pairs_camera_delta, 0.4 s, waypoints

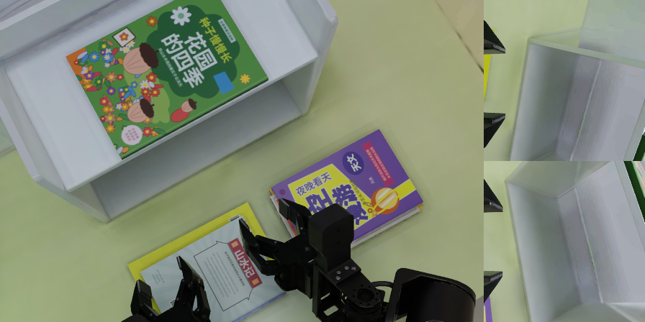R 31 82 931, -54 -52 66, 84 -39 39, 63. L -110 163 916, -25 -67 70, 84 -51 -19, 63. Camera 1086, 0 -21 -98

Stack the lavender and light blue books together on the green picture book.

R: position x=-9 y=+59 z=+67 rotation rx=-0.9 ry=+0.3 rz=-0.3 grip=-1 | L: position x=-3 y=+54 z=+67 rotation rx=-0.8 ry=+0.1 rz=-0.1 grip=-1
